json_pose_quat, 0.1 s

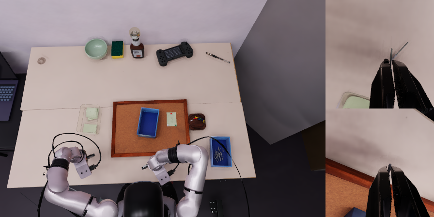R 186 -26 53, 2 0 -100, -50 87 -1, 4. L 222 305 56, 0 1 -100, -41 91 1, 3. Camera 67 -46 1130, 35 -2 -94, -3 -100 1
{"right": {"position": [0.186, -0.026, 0.053], "rotation": [0.009, -0.257, 0.966, -0.001], "gripper": 0.004}, "left": {"position": [0.222, 0.305, 0.056], "rotation": [0.000, 0.212, -0.977, -0.006], "gripper": 0.003}}

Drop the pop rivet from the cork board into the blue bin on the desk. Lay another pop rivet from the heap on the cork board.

{"right": {"position": [0.182, -0.025, 0.063], "rotation": [0.000, -0.262, 0.965, 0.000], "gripper": 0.000}, "left": {"position": [0.219, 0.303, 0.064], "rotation": [0.009, 0.212, -0.977, -0.003], "gripper": 0.000}}
